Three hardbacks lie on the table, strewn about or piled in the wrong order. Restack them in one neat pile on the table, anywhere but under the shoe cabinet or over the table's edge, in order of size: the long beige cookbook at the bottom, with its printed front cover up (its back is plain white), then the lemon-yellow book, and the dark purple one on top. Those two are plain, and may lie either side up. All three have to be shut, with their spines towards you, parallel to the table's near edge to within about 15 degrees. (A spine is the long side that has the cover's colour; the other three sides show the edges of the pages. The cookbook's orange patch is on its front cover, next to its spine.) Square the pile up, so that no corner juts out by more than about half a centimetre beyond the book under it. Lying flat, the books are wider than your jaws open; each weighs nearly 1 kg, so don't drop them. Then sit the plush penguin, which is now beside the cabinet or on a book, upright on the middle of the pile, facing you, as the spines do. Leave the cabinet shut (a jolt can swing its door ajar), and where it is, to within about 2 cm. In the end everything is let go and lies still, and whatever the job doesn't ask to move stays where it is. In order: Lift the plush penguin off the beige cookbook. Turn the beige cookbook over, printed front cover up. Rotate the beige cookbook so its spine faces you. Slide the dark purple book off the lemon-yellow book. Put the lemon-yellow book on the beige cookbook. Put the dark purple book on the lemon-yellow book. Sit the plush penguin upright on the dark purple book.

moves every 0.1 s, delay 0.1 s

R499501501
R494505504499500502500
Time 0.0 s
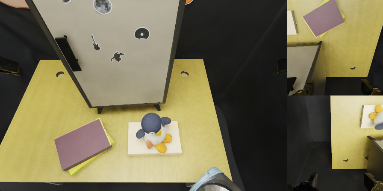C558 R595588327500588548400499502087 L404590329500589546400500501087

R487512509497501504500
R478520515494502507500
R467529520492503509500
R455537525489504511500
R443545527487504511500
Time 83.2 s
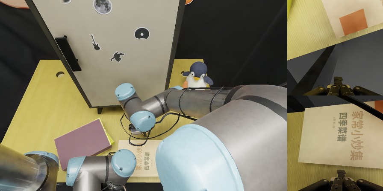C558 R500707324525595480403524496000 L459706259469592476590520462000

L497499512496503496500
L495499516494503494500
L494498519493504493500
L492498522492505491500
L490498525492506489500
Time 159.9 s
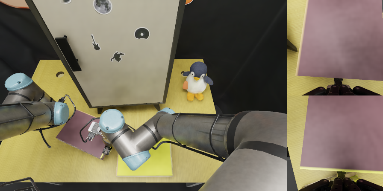C558 R460698310483598505533501594000 L401697338517598494467500406000

R517495498501496501500 L522499488500497499500
R518495498501496501500 L522499488499497499500
R516495499501497502500 L521499488499497499500
R517495499501497502500 L521499488499497499500
R518495499502497502500 L522500488500497499500
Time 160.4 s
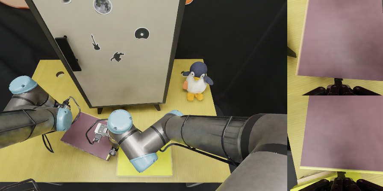C558 R467698309483599504529501596000 L407697335517598494471500404000

R516495499502497502500 L521500489500497499500
R517495498502497501500 L521500488500497499500
R517496498501496501500 L522500488500497499500
R517496498501496501500 L521499488500497499500
R518496498501496501500 L522499488500497499500
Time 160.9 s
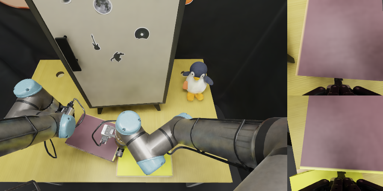C558 R473697308483598504527500596000 L412697332517598495474500403000

R518496498501496502500 L523499487500497499500
R517496498501497502500 L522499488500497499500
R518496498501497502500 L523499488500497499500
R518496498501497502500 L523499487499497499500
R517496498501497501500 L522499488499497499500
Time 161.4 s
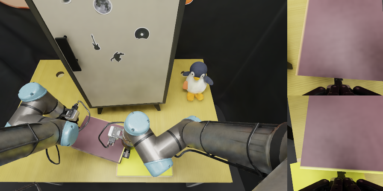C558 R479698306483598503523501597000 L417696329517598496477500403000

R518495498501496501500 L523499488499497499500
R518496498501496501500 L523499487500497499500
R516496499501496502500 L522500488500497499500
R517496498501496502500 L522500488500497499500
R517496498501496502500 L522499488500497499500
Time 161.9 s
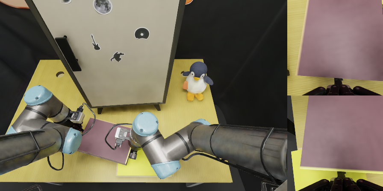C558 R486698305483598503520501598000 L424696325517598496481500402000

R515496499501497502500 L521499489500497499500
R516496499501497502500 L522499489500497499500
R517496498501497501500 L522499489500497499500
R515496499502497501500 L521499490
R516496498502497501500 L522499489500497499500
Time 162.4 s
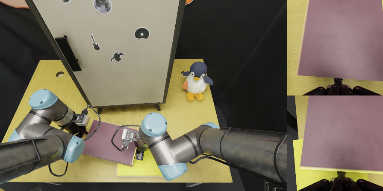C558 R493698304483598502517501599000 L429696322518598497484500401000

R517496498501496502500 L522499489500497499500
R515496499501497502500 L521499489500497499500
R516496499501496502500 L522499489500497499500
R516496498501496502500 L522499489500497499500
R515497498501497501500 L521498489
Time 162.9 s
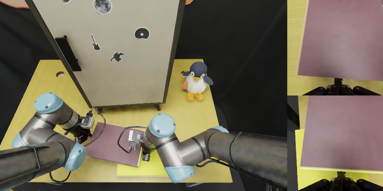C558 R499697303482598502514501599000 L435697319517598497487500401000

R516497497501497501500 L522498489500497498500
R517497497501497501500 L523498489500497498500
R516497498501497501500 L522498490
R516497497501496502500 L523498489500497499500
R517497497501496502500 L523498489
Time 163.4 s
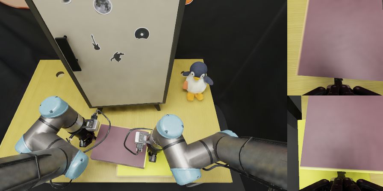C558 R505697302483598501511500599000 L440696316518598498491499400000

R515497497501496502500 L522498490500498499500
R516497497501496501500 L523498490500497499500
R517497497501496501500 L523498489500497499500
R515498498500497501500 L522498490501497499500
R516498498500497501500 L523498489501497498500
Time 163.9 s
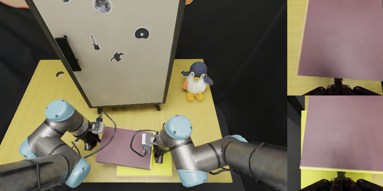C558 R510697301482598501507500600000 L445696313518598498493499400000

R516498497500497502500 L524498489501497498500
R515498497500497502500 L522498490500498498500
R516498497501497502500 L523498490500497498500
R516498497501496502500 L524498490
R515498497501496501500 L523497490500497499500
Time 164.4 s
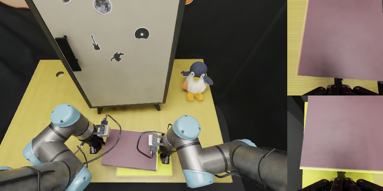C558 R517697300482598500504501600000 L451697309518598499497499400000

R515498497501496501500 L522497490
R514498497501497501500 L522497491501498499500
R513498497501497501500 L521497492501498499500
R511498498 L519497493
R510498498 L518497493501498498500
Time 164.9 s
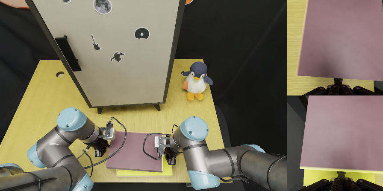C558 R522697299482598500501500600000 L457697306517598499500499400000

R509498498500498501500 L517497494
R508498498 L517497494
R508498498500498501500 L516497495500498498500
R507498498 L515497495
R506498498500498501500 L514497496
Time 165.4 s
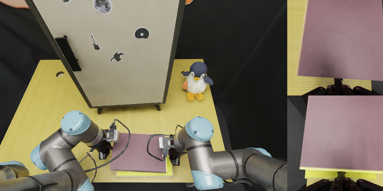C558 R526697298482598500499500600000 L460697304517598500502500400000

R505499498 L513497496
R504499499 L512498497
R503499499501498502500 L512498497
R503499499 L511498498501499498500
R502499499 L510498498
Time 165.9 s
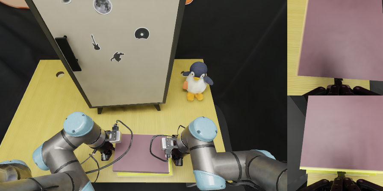C558 R528697298482598499498500600000 L463697303518598500503499400000

R501499499 L509498498
R500499499 L509498498
R500499500 L509498498
R500499500 L508498498
R500499500500499501500 L508498498
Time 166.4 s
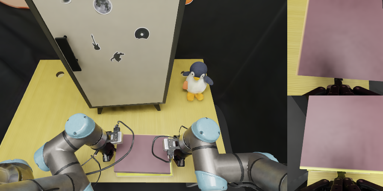C558 R530697298482598499497500600000 L464697302518598501504500400000

R500499500 L508498498
R500499499 L508498498500499499500
R500499499 L508498499
R500500500 L508499499
R499500499 L508500499
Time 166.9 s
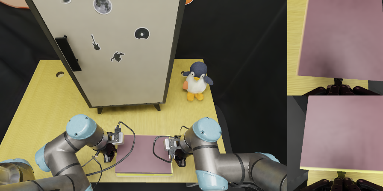C558 R531698297482598499496500600000 L465697302518598501505500400000

R499501499 L508500499
L507499500
L507499500
R498500500 L506498501
R497500500 L506498501
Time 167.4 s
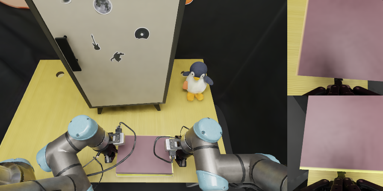C558 R531698297482598499496501600000 L466697301517599500505500400000

R497499500 L505498501
R497499500 L505497501
R497499500 L505497501
R497499500 L505497501
R497500500501498501500 L505498500
R497501501 L505499499
R496501501 L505499498500499498500
R496502501 L504500498
R497502501 L504501498
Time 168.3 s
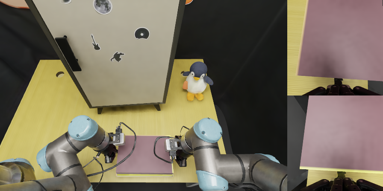C558 R532698297482598499495500600000 L466698301517598501505500400000

R497503500 L504501499
R497503500 L504502499
R497503500 L503502499
R498502500 L503502499
R498502500 L503501499
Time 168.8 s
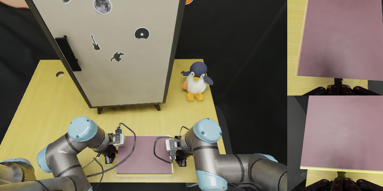C558 R531699298482598499495500600000 L466699301518598501506500400000

R500500500500500500500 L500500500500500500500
L500500500
R501499500 L499500500
R502499500 L498500500
R502499500
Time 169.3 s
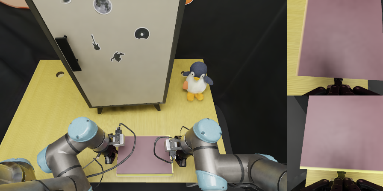C558 R531699298482598499495500600000 L466699301518598501506500400000

R502499500
hold
hold
R504498499 L495498499500501499500
R508496499500501501500 L491497498
R507475499 L492477500
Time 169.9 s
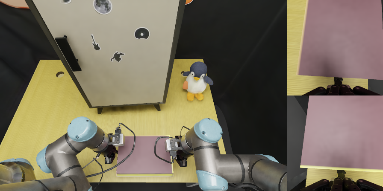C558 R532699298482598499495500600000 L465699301518598501506500400000

R506455498 L494457501
R503457498 L497459501
R501465500 L500466502
R500479499 L500479501
R500489500 L500489500
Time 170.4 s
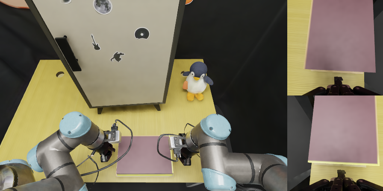C558 R534690297481598499496500600000 L463690301519598501505500400000

R500495500 L501494500
R500497501 L501497500
hold
hold
hold
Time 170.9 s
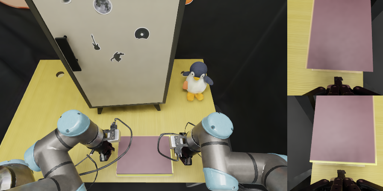C558 R534688297481598499496500600000 L463688301519598501505500400000

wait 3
L498499501501501500500
L491494503501501502500
L481486505501500505500
L469476507500500508500
L458466507500499510500
